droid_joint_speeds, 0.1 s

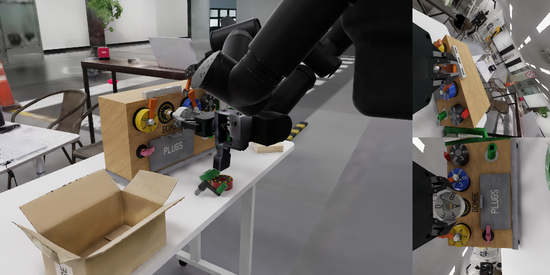R joints -47 -8 103 -66 130 32 80, 506 16 212, 100 -9 0, 9 100 -1, 66. L joints -39 9 -56 -104 56 57 79, 513 -38 333, 91 9 -40, -9 -90 -42, 22. Camera -128 780 500, 55 -76 -33, -81 -58 0

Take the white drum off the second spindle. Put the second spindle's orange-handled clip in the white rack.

[0.00, -0.01, 0.00, -0.01, 0.00, 0.00, 0.00, 0.76, 0.01, -0.01, 0.02, 0.00, -0.02, 0.02, -0.01, 1.00]
